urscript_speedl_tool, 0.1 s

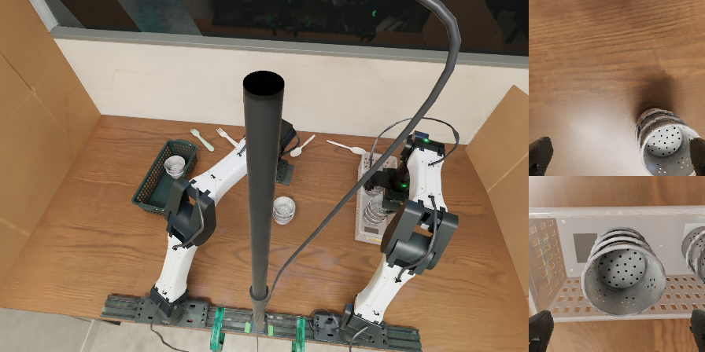R 395 772 440, 1 100 2, 22 -2 97, 92. L 33 767 516, 10 96 25, 96 -2 -29, 91. Camera 930, 1 83 56, 100 -2 0

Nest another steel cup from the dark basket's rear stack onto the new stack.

speedl(in_tool([0.000, 0.000, 0.000, 0.00, 0.00, 0.00]), a=5) # right
rq_move(0) # right
speedl(in_tool([0.145, -0.262, 0.054, 0.38, -0.02, -1.40]), a=5) # left
rq_move(1) # left
